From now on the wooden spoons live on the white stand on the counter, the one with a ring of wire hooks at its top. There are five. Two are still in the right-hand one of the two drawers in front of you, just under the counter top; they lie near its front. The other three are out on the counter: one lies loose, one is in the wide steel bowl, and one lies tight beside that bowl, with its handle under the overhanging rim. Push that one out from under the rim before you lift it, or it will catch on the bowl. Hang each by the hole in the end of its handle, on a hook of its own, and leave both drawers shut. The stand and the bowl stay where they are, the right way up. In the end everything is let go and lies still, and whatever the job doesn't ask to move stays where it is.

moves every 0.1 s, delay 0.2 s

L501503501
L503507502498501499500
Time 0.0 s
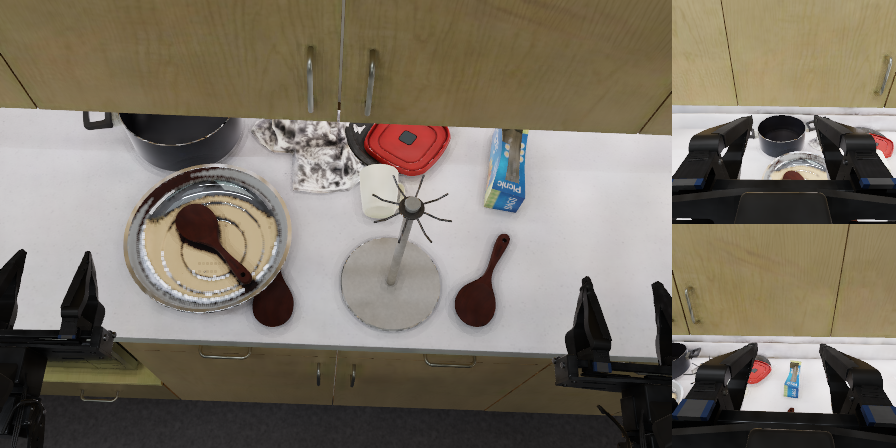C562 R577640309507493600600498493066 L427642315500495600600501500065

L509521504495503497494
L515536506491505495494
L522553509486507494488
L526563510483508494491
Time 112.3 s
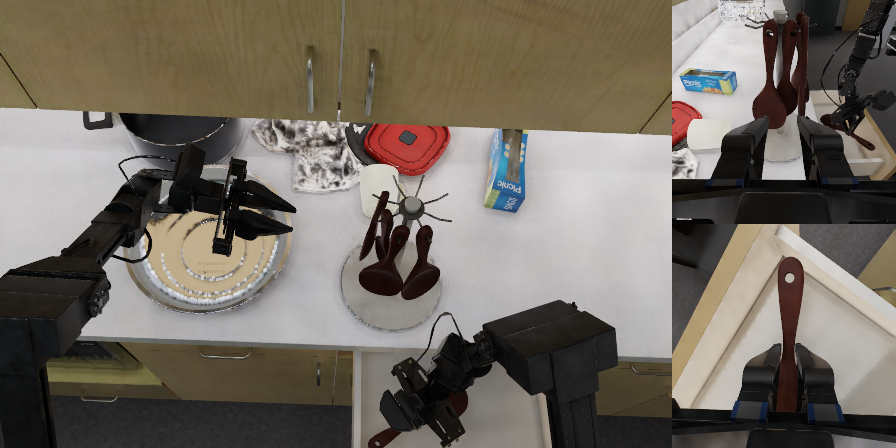C562 R539769292478595478447508585013 L487697355598520492492498400029

R525442525498526510490
R524451525498528512490
R522459525498529514490
R520462527498529516490
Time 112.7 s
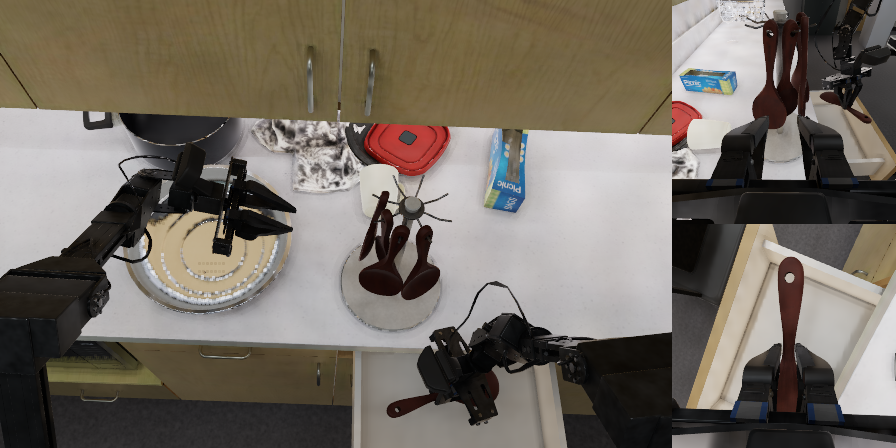C562 R547747299464592482468506595012 L487697355598520492492498400029

R519463528499528518490
R519462531501527519490
R518460537503525520490
R518458541505524521490
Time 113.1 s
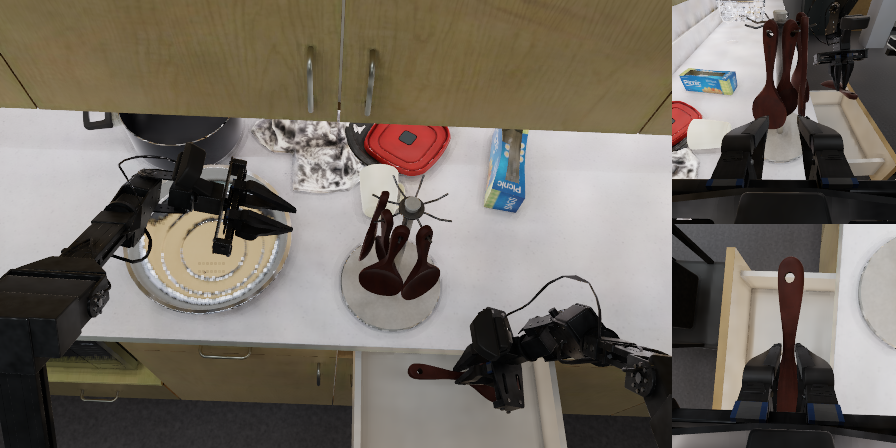C562 R553735305443582494500507600012 L487697355598520492492498400029

R516455544507522523490
R515452547509520524490
R512451548511517525490
R510451549512514525490
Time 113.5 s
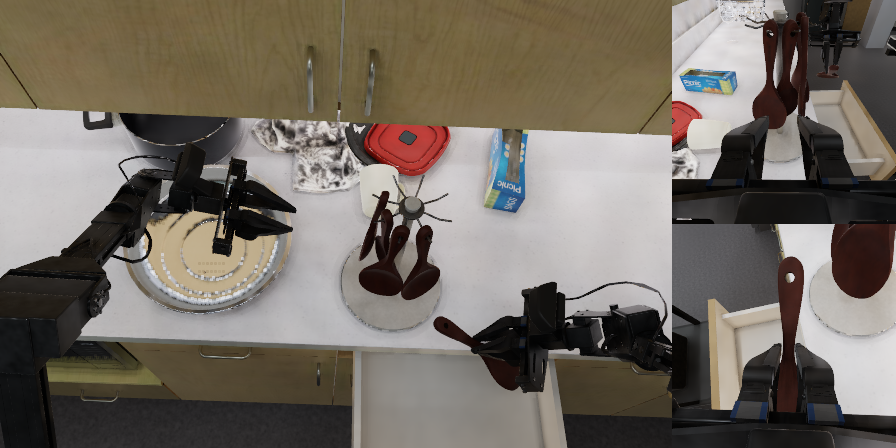C562 R558722316425565515525507597012 L487697355598520492492498400029

R506456546512511524490
R503460544512508523490
R498467538511504520490
R493472534510501518490
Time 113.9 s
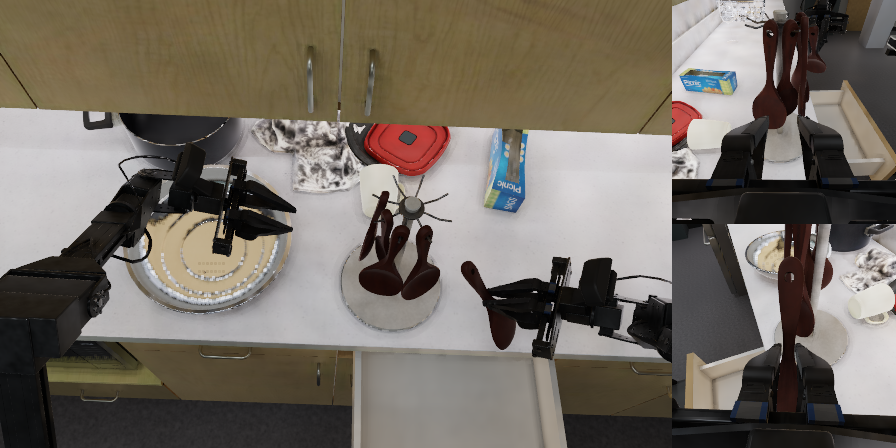C562 R560706330414538533538504593012 L487697355598520492492498400029

R487481527508499513490
R482486521507497510490
R485491516505497506490
R490493512504498504490
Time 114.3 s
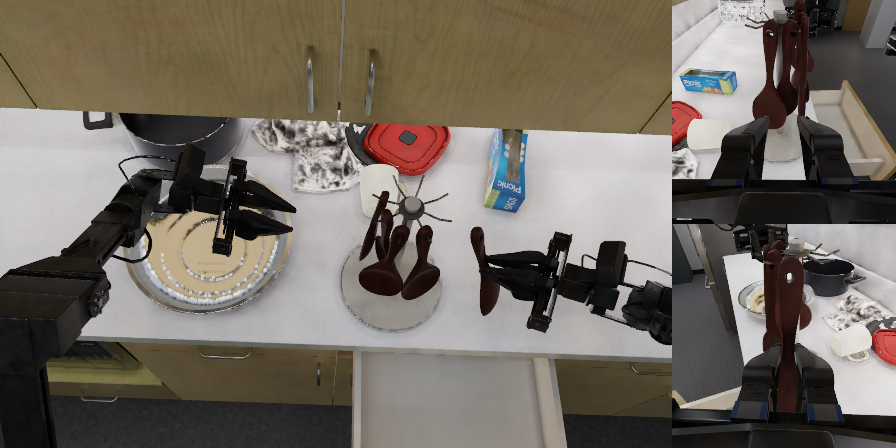C562 R557699339409518537538502592012 L487697355598520492492498400029

R496495510503499502490
R499495508
R501496507
R502496507
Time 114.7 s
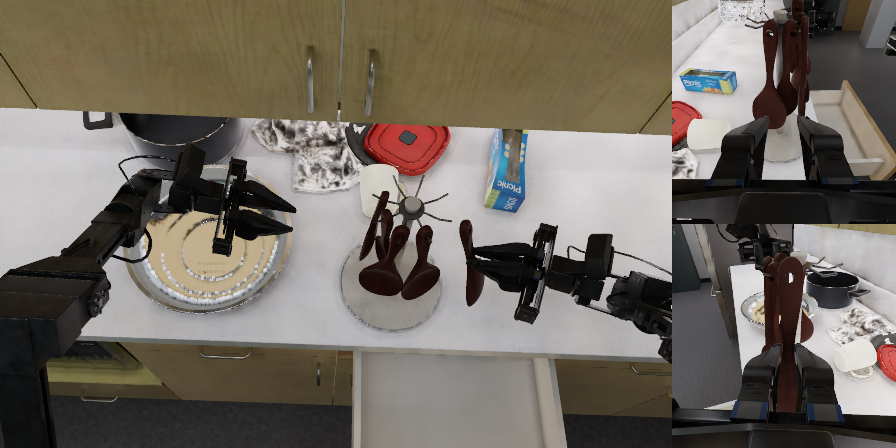C562 R553698341407513534535501594012 L487697355598520492492498400029

R502496506
R502495507
R501497505
R501498503
hold
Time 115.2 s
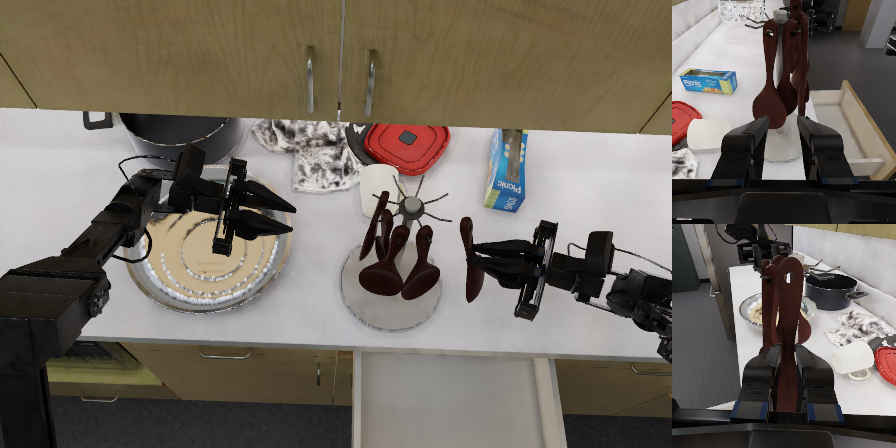C562 R553697343407512535535500594012 L487697355598520492492498400029

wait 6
R498502501
R496503503
R495505504
R495505505
